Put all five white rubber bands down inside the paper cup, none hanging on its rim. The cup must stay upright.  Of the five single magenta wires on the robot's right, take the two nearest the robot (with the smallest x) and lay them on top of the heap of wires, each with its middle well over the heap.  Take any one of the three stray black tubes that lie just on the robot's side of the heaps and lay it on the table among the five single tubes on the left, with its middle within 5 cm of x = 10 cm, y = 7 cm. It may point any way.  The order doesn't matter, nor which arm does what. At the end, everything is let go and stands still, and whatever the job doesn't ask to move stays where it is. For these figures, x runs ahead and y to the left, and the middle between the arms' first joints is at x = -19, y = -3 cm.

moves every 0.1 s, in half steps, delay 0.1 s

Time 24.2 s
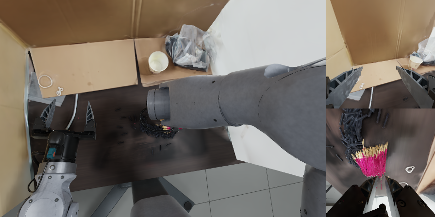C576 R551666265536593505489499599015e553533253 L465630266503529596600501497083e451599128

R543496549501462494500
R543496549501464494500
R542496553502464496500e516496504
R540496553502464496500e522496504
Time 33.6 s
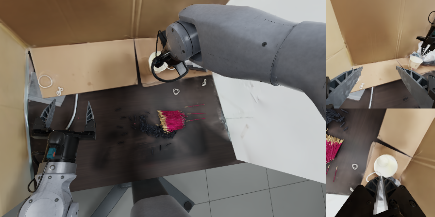C576 R533647308498599516447485583001e565527253 L465630266503529596600501497083e451599128

R476502515499500508499
R485502510
R487502509500502504499
R487502511
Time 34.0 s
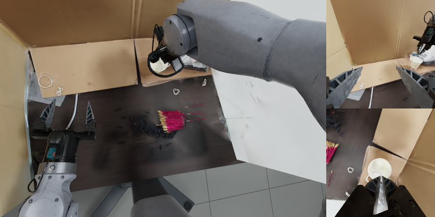C576 R529647310494599516448484584001e565530254 L465630266503529596600501497083e451599128

R487504511500500504499
R485504508
R487504509500500504499
R489504507
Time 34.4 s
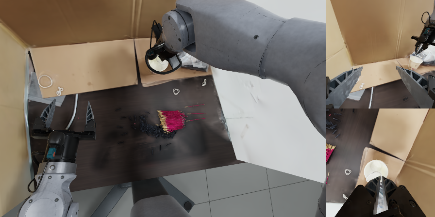C576 R526647312492598515448483584001e565532255 L465630266503529596600501497083e451599128

R496502504
hold
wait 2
R498520500
R498538498
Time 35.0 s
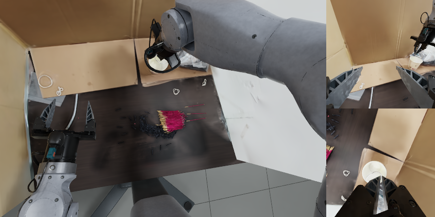C576 R526649312491598515449482584001e564534255 L465630266503529596600501497083e451599128

R500550496
R504550498
R502532498
R502528498
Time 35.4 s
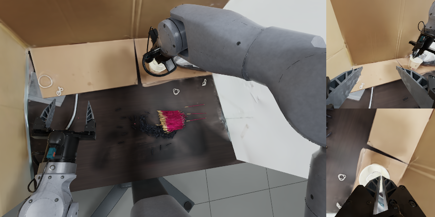C576 R525657311491598515449483584001e563540257 L465630266503529596600501497083e451599128

R502528502
R504530500
R502522500
R502518500
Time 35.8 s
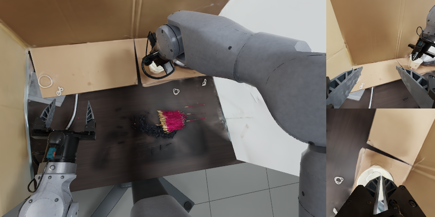C576 R525662311491598515449483584001e563543257 L465630266503529596600501497083e451599128

R502518500e508518503
R504518500e508518503
R502516500
R504516502
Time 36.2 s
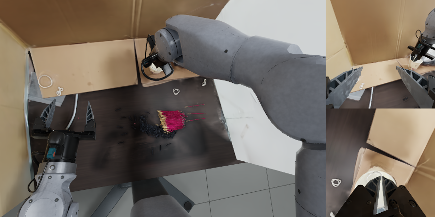C576 R525665311491598515449483584001e563546258 L465630266503529596600501497083e451599128

R502512502
R502506500
hold
hold
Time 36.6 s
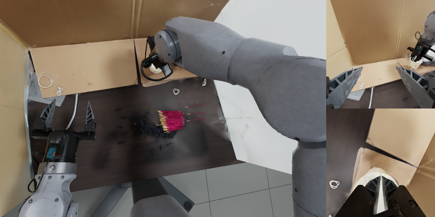C576 R526666311491598515449482584001e563547258 L465630266503529596600501497083e451599128

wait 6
R500500500500500500514
R500500500500500500508
hold
hold
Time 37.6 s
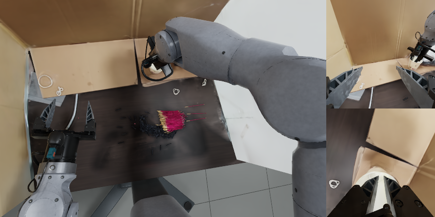C576 R526666311491598515449482584009e563547258 L465630266503529596600501497083e451599128

hold
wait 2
R500474500
R500446500
R500424504
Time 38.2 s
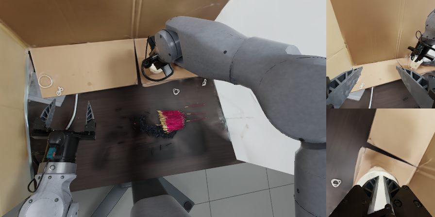C576 R526662311491599515448483584009e564543257 L465630266503529596600501497083e451599128

R498420504
R525438495502500498519
R552458486505496494519e543452491
R560474485503496492511e543462491
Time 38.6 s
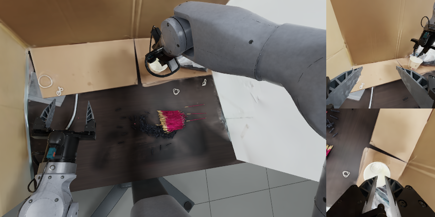C576 R531650310494598517446483582026e568533255 L465630266503529596600501497083e451599128

R556488482503496492500
R565502481507492489500
R565508477506494487500
R563512479506492485500
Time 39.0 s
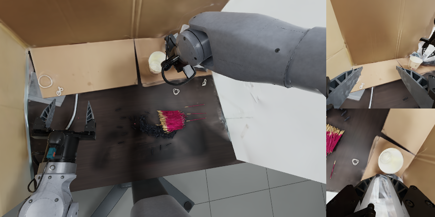C576 R543650306500598520441484579027e573527254 L465630266503529596600501497083e451599128

R565518481510488483500
R563522477508490483500e514498500
R561526477508488481500e510504501
R561530477510488481500
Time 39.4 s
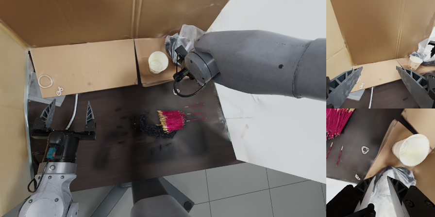C576 R555653303510595528432486572027e574526253 L465630266503529596600501497083e451599128

R553528474506490483500
R553528476506488483500
R559530479508486479500
R555530474506490481500
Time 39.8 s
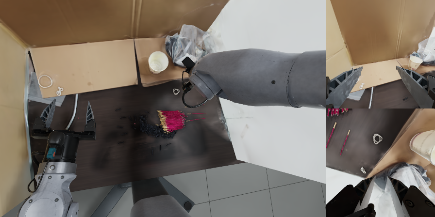C576 R569659299522590537424492565027e573528254 L465630266503529596600501497083e451599128

R545526477506490485500
R540522482506490487500
R536520482503492488500
R528516487503494490500e506518505
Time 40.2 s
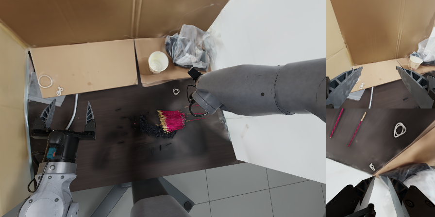C576 R576663296527587542420496560027e572531255 L465630266503529596600501497083e451599128

R521514488503496492500e507516505
R513510489
R511508491500498498500
R515506496502498496500
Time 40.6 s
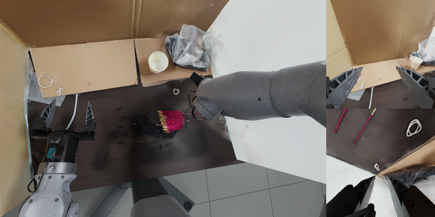C576 R579664295529585544418497557027e572533256 L465630266503529596600501497083e451599128

R515508492501498494500
R513510493500498496500
R513510493502496496500
R511506493
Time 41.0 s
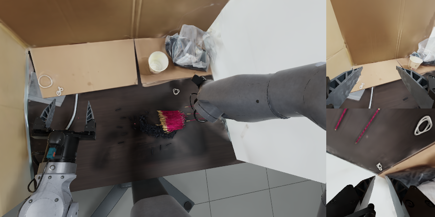C576 R581665295530583547417499556027e572534256 L465630266503529596600501497083e451599128

R507504493
hold
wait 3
R504518504500504498500
R507536509500508498500
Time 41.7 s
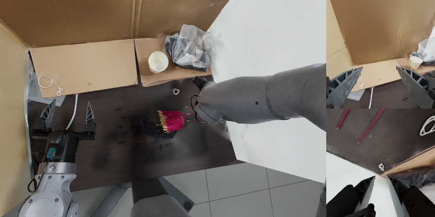C576 R583667294531583546417500556027e572537257 L465630266503529596600501497083e451599128

R505546511500510500500
R505550511498510500500
R503538506498506500500
R502524504
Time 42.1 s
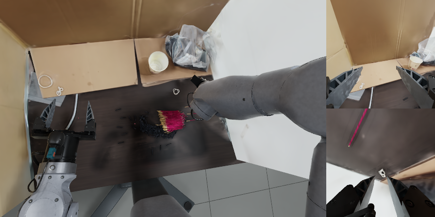C576 R585675296535583544421501561027e572544258 L465630266503529596600501497083e451599128

R498516504
R498516504
R498510504500500502472
R498504502500500502472
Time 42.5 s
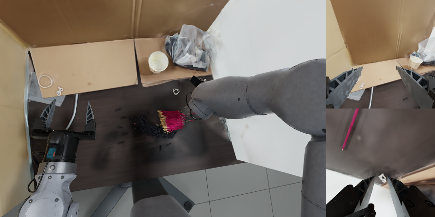C576 R585678297534583544421500561015e572547258 L465630266503529596600501497083e451599128

R498502498500500500485
R498502498500500500486
R498502498500500500486
R493478491
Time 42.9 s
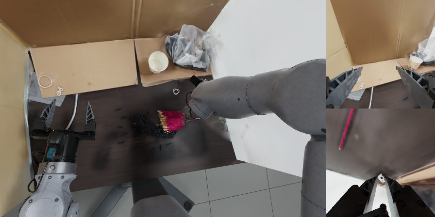C576 R585678297535583545421500561014e572546258 L465630266503529596600501497083e451599128

R488452485
R483434488
R483432490
R488456497
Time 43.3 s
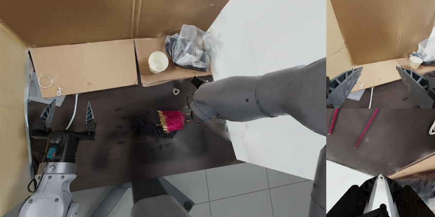C576 R583668293534583544421501561014e572539257 L465630266503529596600501497083e451599128

R496482504e510486497
R500496504e510498499
hold
hold
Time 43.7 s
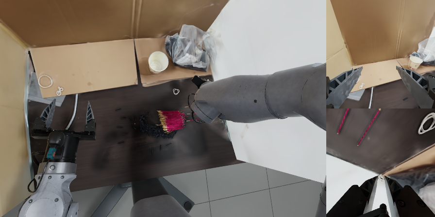C576 R582666293534583544421500561014e573535256 L465630266503529596600501497083e451599128

hold
R473484509493500505490
R448472516487500509490
R457472525495498507490
R457472523495498507490
